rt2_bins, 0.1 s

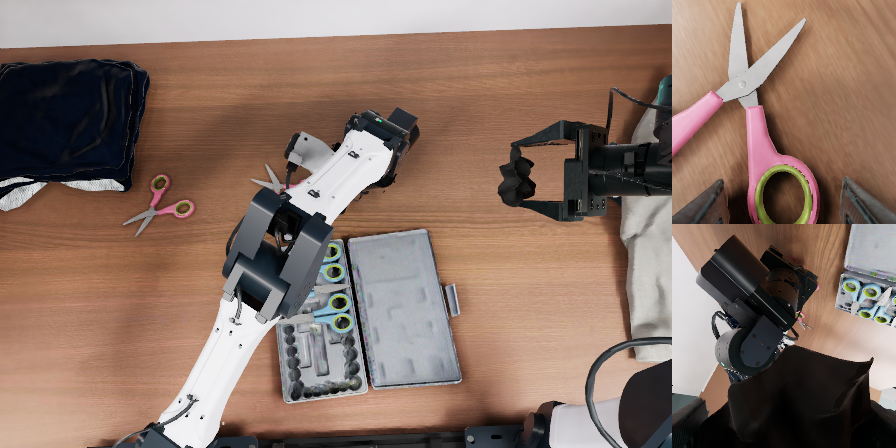R 325 -211 268, 30 72 -62, -92 4 -40, 68. L 439 62 14, 24 57 -79, 91 -41 -1, 51. Camera 29 33 896, 36 -1 -93, -4 -100 0

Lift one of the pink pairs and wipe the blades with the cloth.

0 128 128 128 128 128 128 178 128 128 128 128 128 128 111
